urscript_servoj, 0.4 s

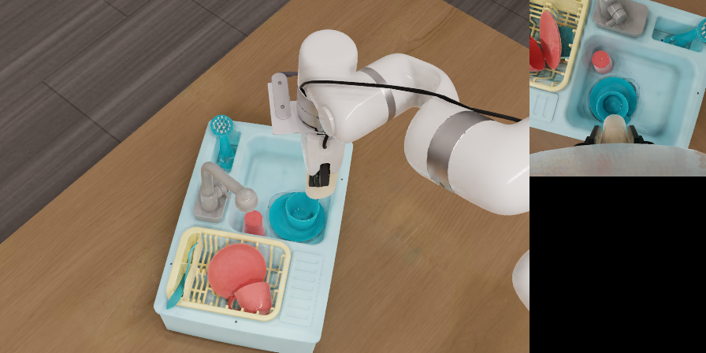R joints -19 18 5 81 -3 62 -61, 538 -146 196, 0 0 -100, 74 -67 0, 29. Camera 132 411 1243, 37 -39 -84, -73 -68 0
servoj([-0.3333, 0.3202, 0.0852, 1.4070, -0.0559, 1.0895, -1.0570])
rq_move(173)

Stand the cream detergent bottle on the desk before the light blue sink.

servoj([-0.3499, 0.0549, 0.0430, 1.0241, -0.0379, 0.9727, -1.0269])
rq_move(255)
